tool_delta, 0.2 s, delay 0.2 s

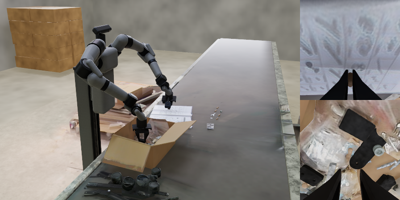R -45 781 1474, 1 100 -5, 99 0 13, 26. L 142 816 2062, 3 97 25, -99 0 15, 6. Camera 839, 0 34 94, 100 0 0

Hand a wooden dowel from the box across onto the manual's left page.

R497501506499499500501 L503498504502501501494
